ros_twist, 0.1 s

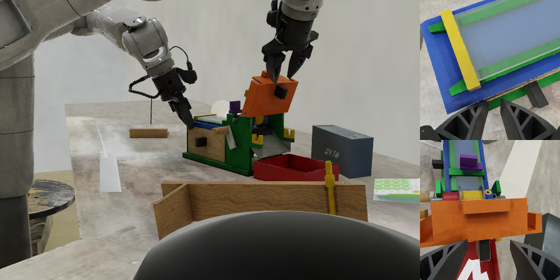R 594 -166 240, 11 55 -83, 96 16 24, 44. L 451 88 97, 45 -4 -89, -8 -100 0, 22. Camera 49 -1060 294, 37 91 -19, 93 -37 0

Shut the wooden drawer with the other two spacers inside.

right_twist: {linear: {x: 0.000, y: 0.000, z: 0.000}, angular: {x: 0.00, y: 0.00, z: 0.00}}
right_gripper: {position: 0.045}
left_twist: {linear: {x: -0.037, y: 0.010, z: 0.118}, angular: {x: 0.05, y: -0.01, z: 0.02}}
left_gripper: {position: 0.050}
